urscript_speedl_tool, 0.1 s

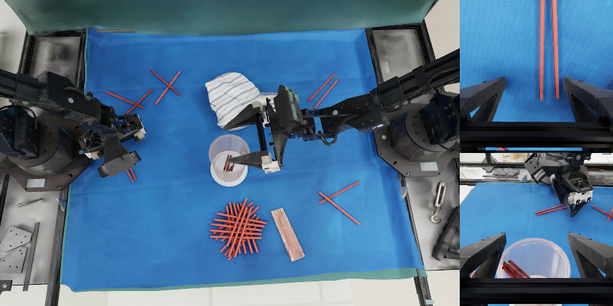R 6 619 227, -96 25 -13, -13 0 99, 66. L -277 781 279, 0 100 -1, -90 0 -44, 64. Camera 795, 1 95 32, 100 -1 0

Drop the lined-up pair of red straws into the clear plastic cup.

speedl(in_tool([0.000, 0.000, 0.000, 0.00, 0.00, 0.00]), a=5) # right
rq_move(1) # right
speedl(in_tool([0.000, 0.000, 0.000, -0.03, -0.02, -0.02]), a=5) # left
rq_move(166) # left
